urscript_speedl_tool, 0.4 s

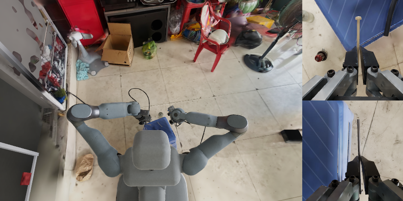R 180 1232 473, 2 98 17, 89 -10 45, 5. L -59 1207 452, 25 97 -2, -16 2 -99, 5. Camera 1639, -1 87 49, 100 1 0

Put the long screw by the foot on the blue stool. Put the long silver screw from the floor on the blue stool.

speedl(in_tool([-0.025, -0.097, -0.029, 0.19, 0.00, -0.23]), a=5) # right
rq_move(255) # right
speedl(in_tool([0.049, 0.012, 0.050, -0.17, -0.04, 0.38]), a=5) # left
rq_move(255) # left
